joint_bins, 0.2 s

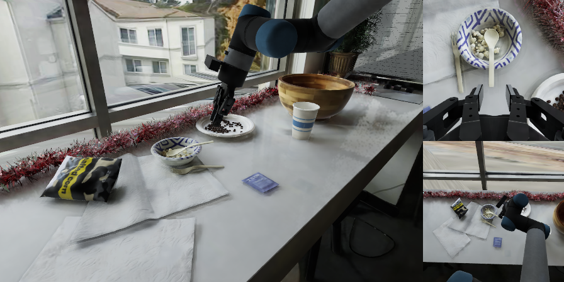R joints -205 -64 97 -128 -70 -79, 664 -65 120, 20 28 -94, 82 -57 0, 34. Camera 174 425 388, 64 -62 -45, -69 -72 0

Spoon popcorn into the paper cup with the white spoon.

129 130 129 126 128 129 101
